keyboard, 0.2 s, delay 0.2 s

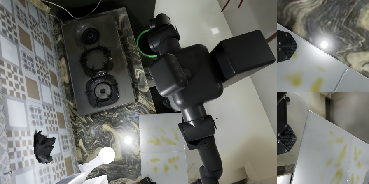R 223 1349 199, 22 68 -70, -95 0 -30, 0. L 56 1356 -315, -20 94 29, 84 1 55, 0. Camera 1394, 0 97 22, 100 0 0

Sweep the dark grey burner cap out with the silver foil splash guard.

L> d1 f1 s1
